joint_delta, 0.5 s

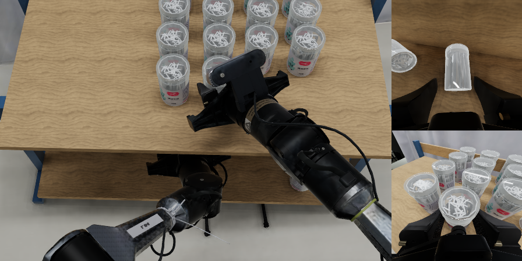R joints 34 95 -85 -16 27 20, 426 -36 326, 77 37 -52, 43 -90 -1, 49. L joints -47 128 -84 63 45 -102, 433 26 77, 71 17 -68, 19 -98 -4, 66. Camera 5 20 989, 45 -2 -89, -5 -100 0

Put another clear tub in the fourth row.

R499503506493480505458 L505505499515483493501
